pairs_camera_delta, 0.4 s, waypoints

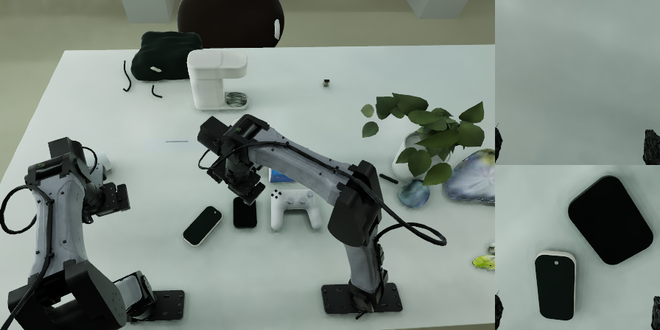R -35 66 777, -11 50 86, 79 56 -23, 93. L -358 118 738, -9 42 90, 94 -27 22, 93. Camera 826, 2 -55 -83

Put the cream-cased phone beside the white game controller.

R: position x=-57 y=+41 z=+0 rotation rx=-3.1 ry=+4.1 rz=-1.1 grip=+1 | L: position x=-39 y=+0 z=-31 rotation rx=+3.6 ry=-7.8 rz=-7.8 grip=+1
